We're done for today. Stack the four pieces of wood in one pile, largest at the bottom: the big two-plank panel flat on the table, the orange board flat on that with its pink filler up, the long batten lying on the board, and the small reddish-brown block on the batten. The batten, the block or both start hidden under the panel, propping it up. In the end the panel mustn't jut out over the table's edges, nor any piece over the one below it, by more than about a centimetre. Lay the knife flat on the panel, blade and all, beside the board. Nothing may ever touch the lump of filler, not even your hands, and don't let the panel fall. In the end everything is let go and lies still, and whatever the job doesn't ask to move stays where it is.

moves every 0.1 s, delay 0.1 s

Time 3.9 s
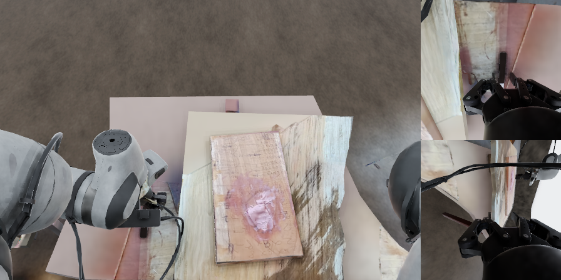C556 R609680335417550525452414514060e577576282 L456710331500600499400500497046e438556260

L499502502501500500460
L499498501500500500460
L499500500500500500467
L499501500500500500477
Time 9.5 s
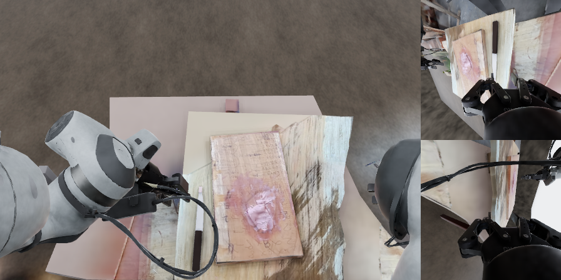C556 R600685334417550524452414514060e572575282 L481684331555584498417555504053e437550245

L483504539500500475505
L482504541499501473505
L485505535499501478506
L489504526500500484500
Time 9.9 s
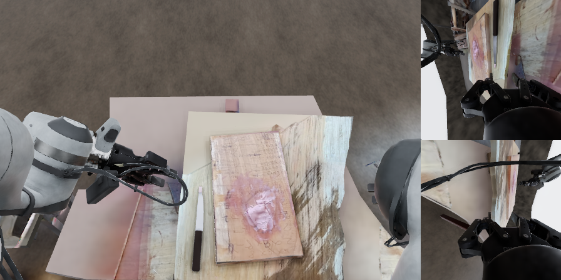C556 R600685334417550525452414514060e572575282 L474685346581558497442581503058e432559264

L499500511500500493500
L501499503
hold
hold
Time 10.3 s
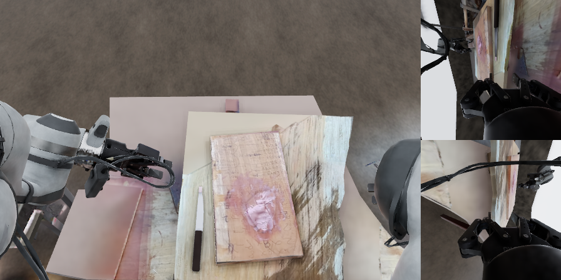C556 R600685334417550525452414514060e572575282 L473685351587549497451587503060e429565272

hold
hold
hold
hold
R491512502 L509512501
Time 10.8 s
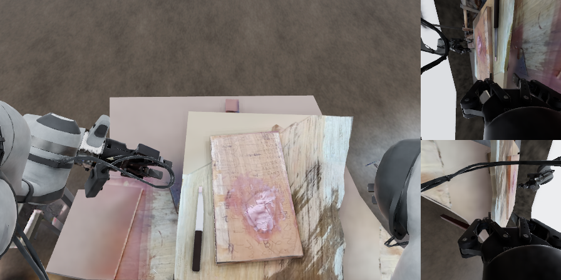C556 R600685334417550525452414514060e572575282 L473685351587549496451587502060e429565273

R482524505 L518524502
R478529506 L523527503
R482522506 L519520503
R486512505 L515510502
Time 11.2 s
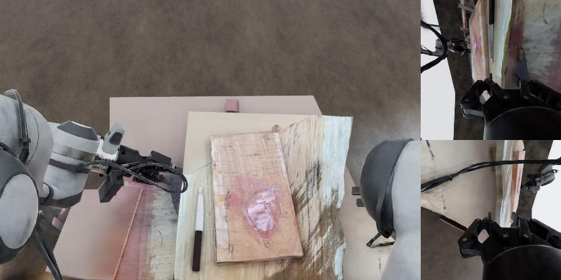C556 R593694336417550524451414514060e569577285 L480694351587550496450587502060e431569277

R486510504 L516509501
R484511504 L517510501
R485510504 L516509501
R494504502500500500477e502499499 L506503501501500500478
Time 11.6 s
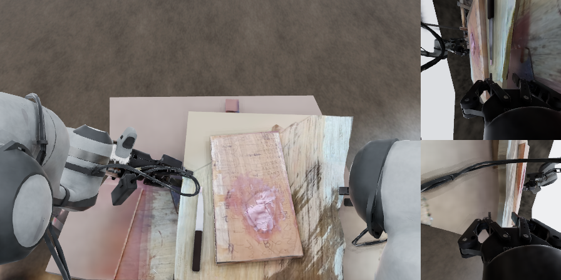C556 R586698338417550524452414514060e567578286 L487698351587550496450587502060e433571279

R502499500500500500477e506497497 L499498501501500500478
R505497499500500501460 L496496501500500500460
R502498499500500501460 L499497499500500500460
R498501500500500500463 L500499499500500500464
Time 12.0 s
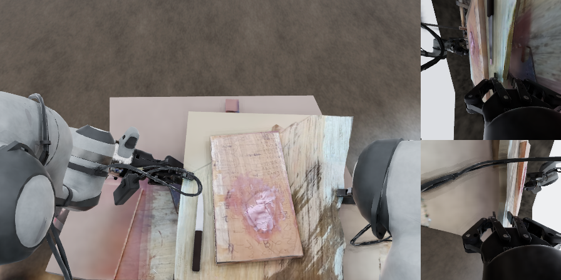C556 R587698338418551525451414514034e568578285 L487699351586550496450587503034e434572280

R496498501500499501469 L500499499500500499469
R496498501500499501469 L500499499500500499469
R496498501500499501469 L501499499500500499469
R496498501
R497498500
R497498500
R497498500
R497498500
R497498500
R497498500
R497498500
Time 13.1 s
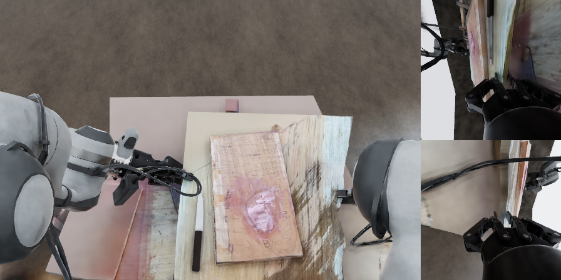C556 R587698338418551525451414514031e568577285 L487699351587550496450587503031e433571279

R497498500
R497498500
R497498500
R497498500
R497498500
R497498500
R497498500
R497498500
R497498500
R497492500 L501493500
R497486500 L501486500
R494481501 L498482500
R492480502 L496480502
R478487506 L482487504500499500490
R465492509500499501490 L469493505
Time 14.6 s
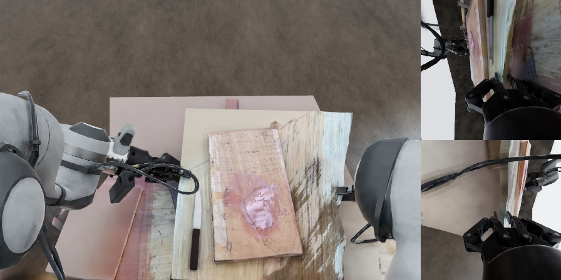C556 R585694339417551525451414514031e566574283 L484694351587550496450587503031e432569277

R454494513 L458494508
R454494514500499501490 L458494510500499500490
R458494513500499501490 L462494510
R458495513e492489489 L462495508500499500490
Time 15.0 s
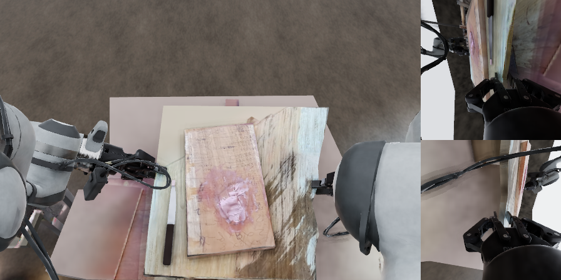C556 R567694343417551522451414513031e559571280 L467694354586550498450586501031e426570278

R456494513501499501490e493489489 L460494509500499499490
R455494514501499501490 L459494509
R456494514500499501490 L461494509500499499490
R456494514500498501490 L460493509
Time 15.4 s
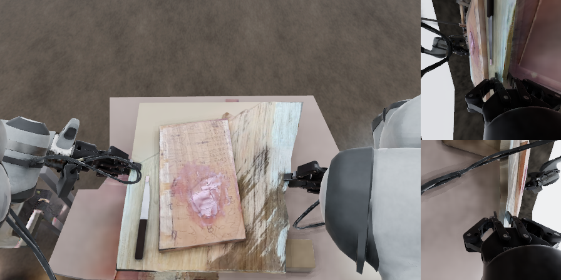C556 R550694349417551521450414512031e554568277 L449694357587550500450587500031e420573280

R456493514 L461492508500499499490
R456494514 L461493509500499500490
R456495513500499501490 L460494508
R456495514e493499497 L460494509500499499490
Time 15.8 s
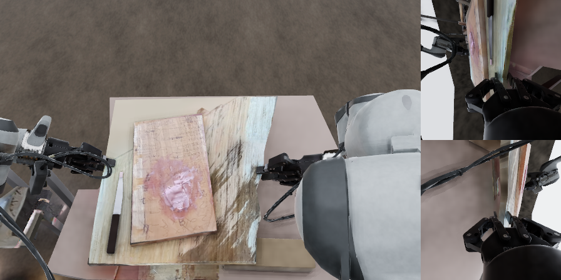C556 R532694354416551519450414511031e547567276 L431694360586550502450586499031e413577281

R455494516500498501490e493500498 L460493510500499499490
R456494515 L460493509500499499490
R456494514500499502490 L460492509499499499490
R455495514500499502490 L460493509
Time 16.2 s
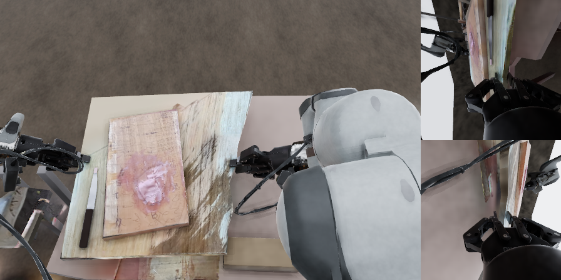C556 R514694359416551517450414510031e543568276 L413694363586550504450586498031e405583283

R456496515500499501490 L461494509500499499490
R459496515501499501490 L463494509
R468500512 L473498507500499499490
R475505510500499501490 L480503506
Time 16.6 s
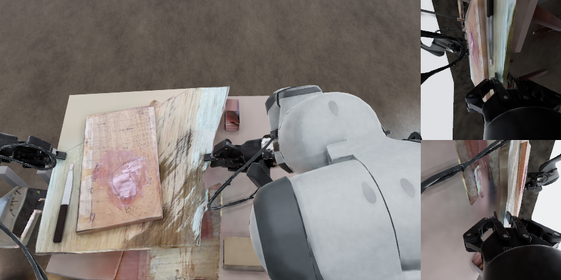C556 R497694364415551515449414509031e537571277 L396695366586550506450587497031e397592284

R488514507 L493512504
R494518506 L499515504
R498514503 L502511503
R497507504e504506507 L502504503
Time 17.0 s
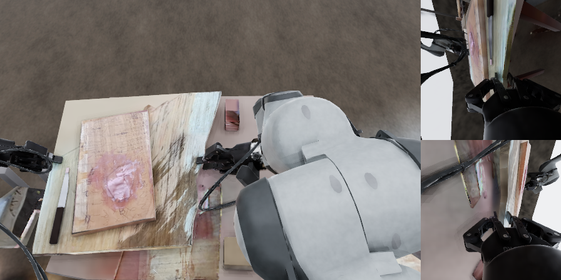C556 R493702365415552514449414509031e534576280 L392703366586550506450587496031e394599286

R496502504e505503505 L501499503
R496503504 L501500503
R497501503 L502499502
R496497503 L501495502
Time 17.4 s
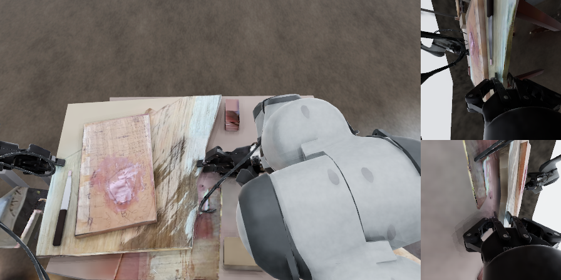C556 R494706365415552514449414509031e535578282 L392707367586550506450587496031e393601287

R496493503 L501490502
R497493503 L502491502
R498495502 L502492502
R498496502 L502493501
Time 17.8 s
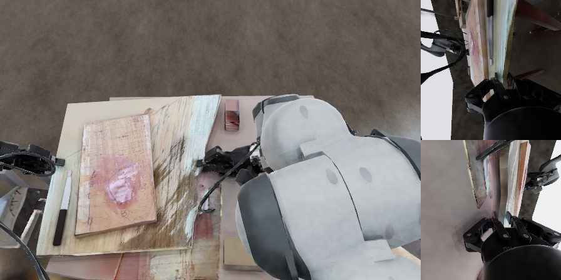C556 R493706366415551514449414509031e535579283 L392707367586550507450586496031e393602287

R497496502 L502493501
R498496502 L502493501
R498496502 L502493501
R498496502 L502493501
R498496502 L502493501
R497496502 L502493501
R497496502 L502493501
R498496502 L502493501
R496497502499500496514 L502494501
R494499502499500490509 L502494501
R494501502497500481515 L502496502
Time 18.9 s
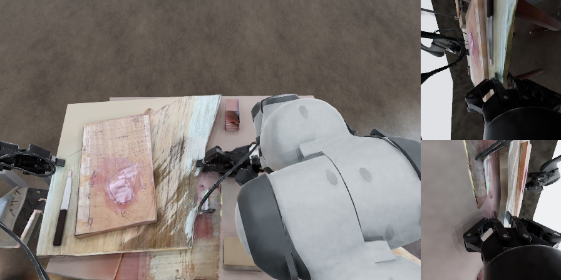C556 R493706366418555514446416509035e533578282 L392707367586550506450587496031e393602287

R494499502497501478508 L501498502
R497500502496500477511 L502503501
R499502501496500478505 L502507501
R502502501497500483506 L502508501
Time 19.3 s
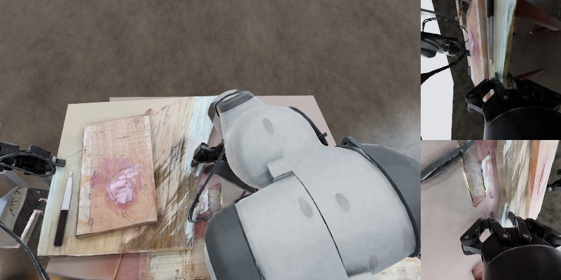C556 R492708366440579510422439513050e525574275 L392708367587549506451587497031e393603287

R507502501498501487500 L500508502
R512499501499501493500 L500506502
R516497501500501496500 L500504502
R513498501
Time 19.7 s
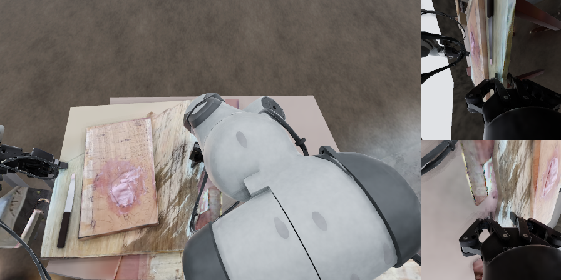C556 R494708366453588508413452514054e521574271 L393711367587549506451587497031e392605288

R510503499
R504504500
R504504501
R505504502
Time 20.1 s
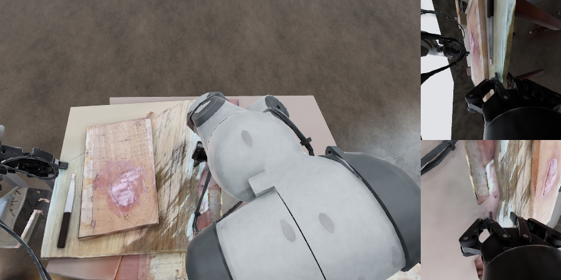C556 R495707365453588508413453515054e522573271 L393711367587549506451587497031e392605288

R505504502
R504502502
R502500501
hold
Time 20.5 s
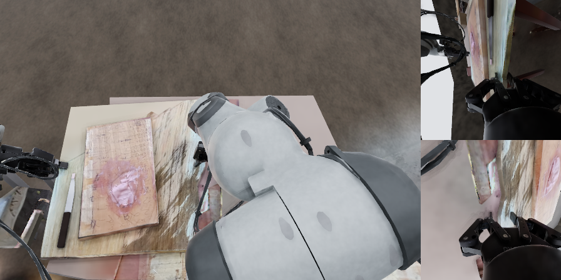C556 R496708366454588508413453515054e522573271 L393711367587549506451587497031e392606288

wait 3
R507486499
R513471497500499500500
R517466488500493499500
R517474480500488496500
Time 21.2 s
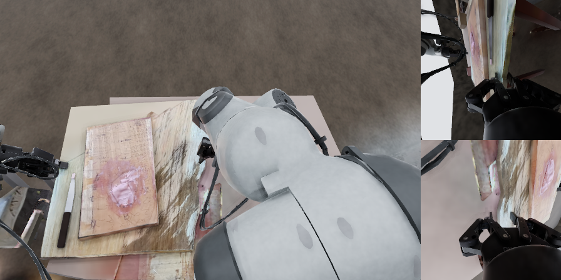C556 R500700365455589508412454512054e524569268 L393711367587549506451587497031e392606288

R519488471501480492507
R519491465502474491507
R521491461502473491509
R523491461502472490500
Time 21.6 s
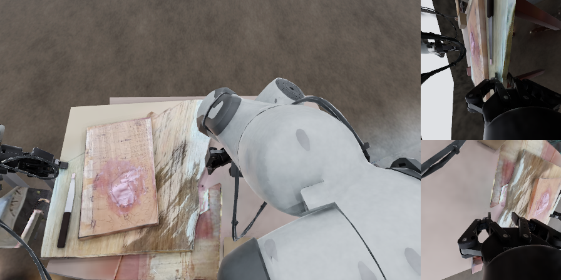C556 R508695353464593496408464481061e529561261 L393711367587549506451587497031e392606288

R521492461502472490507
R521492462502472490505
R523492462503472490509
R523492462503472490500
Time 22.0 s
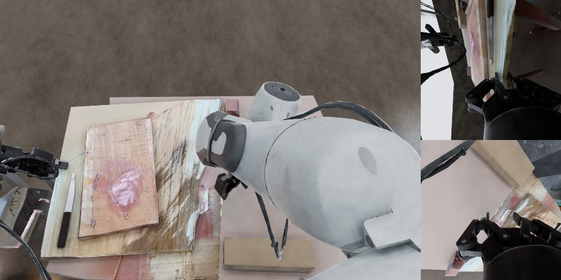C556 R517692336483598487421478442069e537554251 L393711367587549506451587497031e392606288

R522492462503472490508
R522492463503472490500
R523491463503472490508
R522492463503473490505
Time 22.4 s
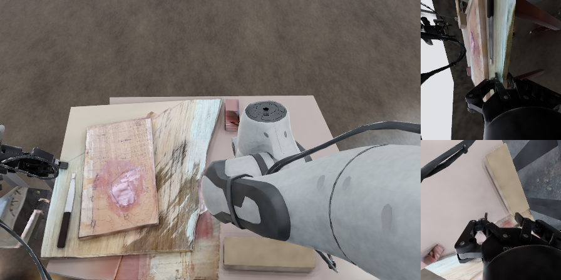C556 R526689320504599488452491413077e551548240 L393711367587549506451587497031e392606288

R522492465503474490508
R521492466504474490500
R516494474503481493505e527500473
R512496481502487495500e517501478
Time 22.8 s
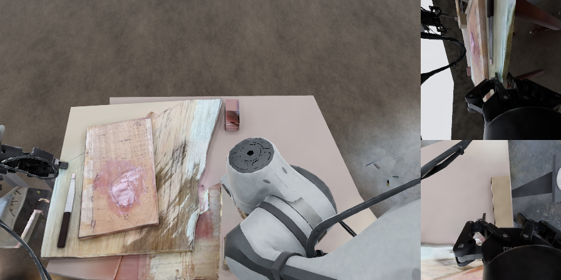C556 R534685306521598497489499401086e568547230 L393711367587549506451587497031e392606288

R506498493500493497500
R501499498
hold
hold
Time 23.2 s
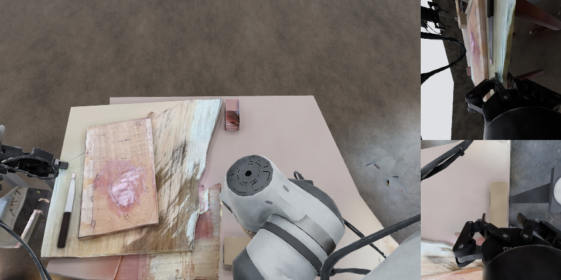C556 R536685302524597500498500400087e570547226 L393711367587549506451587497031e392606288

hold
R499513500
R497526501500501500500
R496534501
R498531502
R502525501
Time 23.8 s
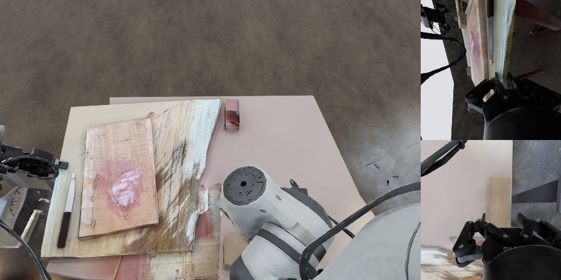C556 R535695302525597499497500400087e561546233 L393711367587549506451587497031e392606288

R504524501
R503522500
R503520501
R502510501500501501460
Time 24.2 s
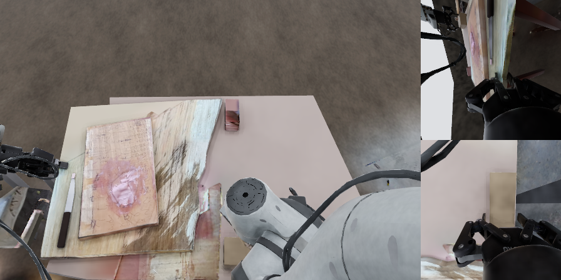C556 R537705303525597499497500400087e551548240 L393711367587549506451587497031e392606288

R500502500500501501460
R499498500500500501460
R500500499500500500460
R500501500500500500460
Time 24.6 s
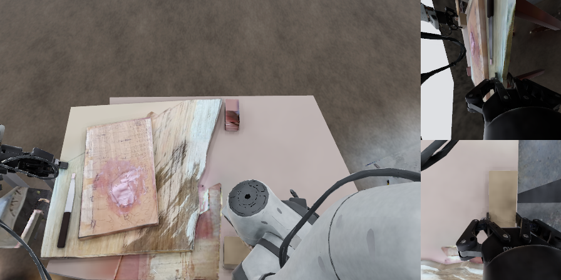C556 R537706303524597499496500400069e549549242 L393711367587549506451587497031e392606288

R500500501500500500460
R500500501500500500460
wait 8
R499485501
R498470502
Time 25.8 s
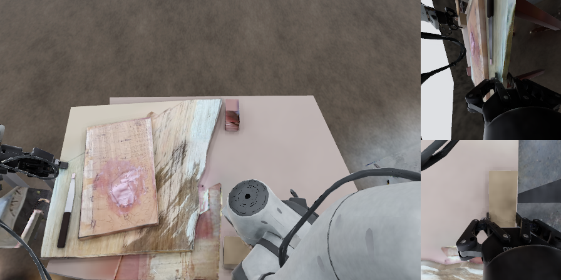C556 R537706303524597499496500400069e550548241 L393711367587549506451587497031e392606288

R492467509500497500490
R488477514500496500490
R476491529500493499490
R465493540499490499490
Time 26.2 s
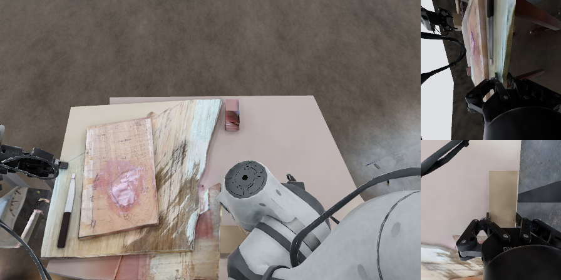C556 R533695309523597501501501400069e556547237 L393711367587549506451587497031e392606288

R460491548499489499490
R462491546499490499490
R463490545500490500490
R463490545499489500490
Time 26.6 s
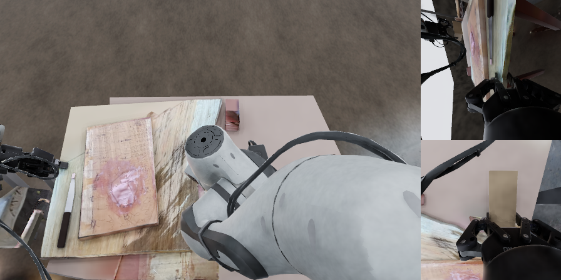C556 R517692329523597505518501402069e539551245 L393711367587549506451587497031e392606288

R463491546499490499490
R462491546499490499490
R462491546499490500490
R463491545499490500490
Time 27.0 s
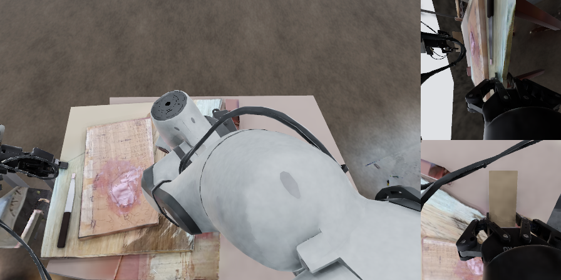C556 R501689349523597509534501406069e526559253 L393711367587549506451587497031e392606288

R464492547499490500490
R462493547499489500490e485527529
R461494547499489500490e487532532
R462494549500490500490
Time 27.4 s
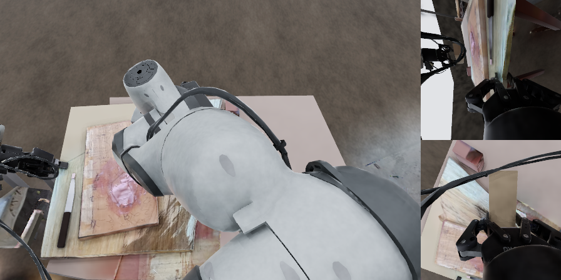C556 R485688369520597512550501413069e518571264 L393711367587549506451587497031e392606288

R462495547500490499490
R460497545499490499490
R462496537499490499490
R463495531499490500490
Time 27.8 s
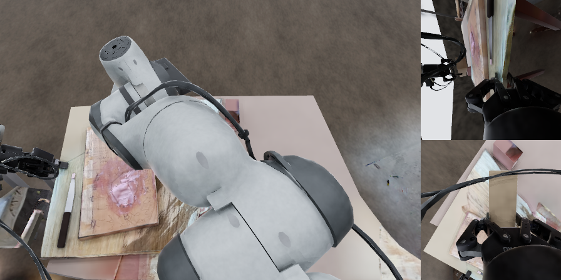C556 R469688389519597516563500423069e512589277 L393711367587549506451587497031e392606288

R462495518500490500490
R461496510500491500490
R458498492500490500490
R456498478500489500490
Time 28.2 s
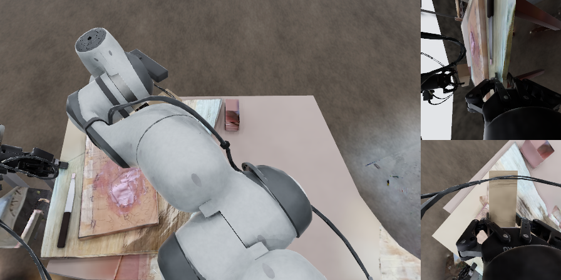C556 R453689395515597518575500434069e508606283 L393711367587549506451587497031e392606288

R459497468500490499490
R463497465501491499490
R476497474501494499490
R484497482501496500490
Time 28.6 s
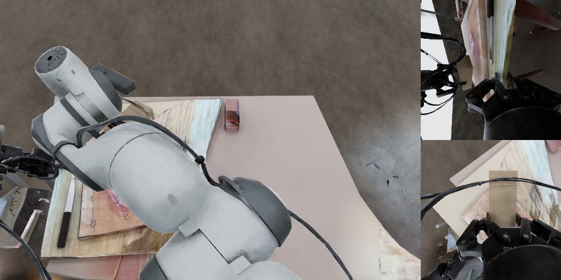C556 R435690383513597520584500446069e503607278 L393711367587549506451587497031e392606288

R495495494
R500495499
R503495501
R501495501
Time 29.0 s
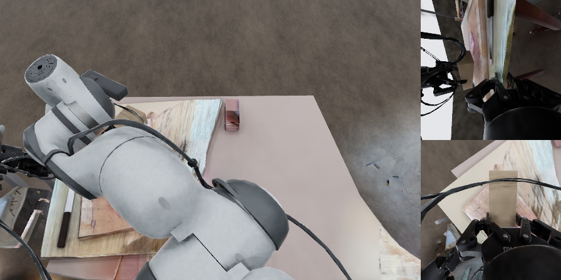C556 R432690379512597520585500448069e501605276 L393711367587549506451587497031e392606288

R500495500
R500495500
R501496500
R501498500
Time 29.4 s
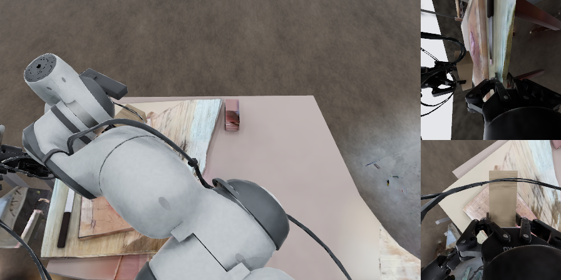C556 R432689380512597521586500448069e501604276 L393711367587549506451587497031e392606288

hold
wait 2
R501509501500499500490
R501518501
R500520502
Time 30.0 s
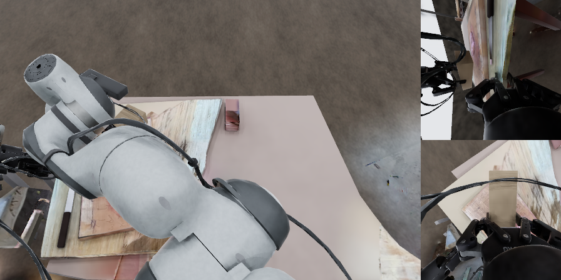C556 R432691379513597521586500448069e501605276 L393711367587549506451587497031e392606288

R499514502
R499506502
R499506501
R499506501
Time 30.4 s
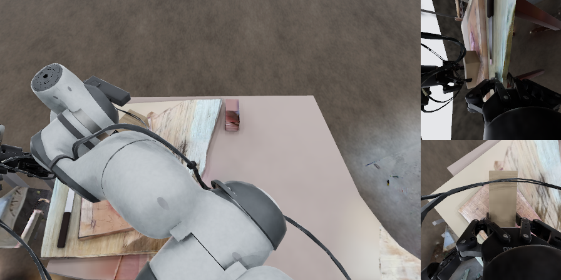C556 R433696380513597521586500449069e501607277 L393711367587549506451587497031e392606288

R499503501
R499500501500499500518
R500500501500499500518
R500500501500500500518
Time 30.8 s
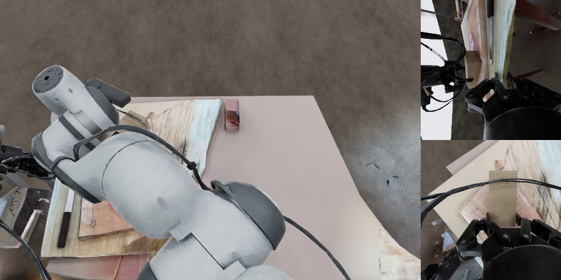C556 R432697380512597521586500449072e501608277 L393711367587549506451587497031e392606288

R500502500499500500512
R500503499
hold
hold
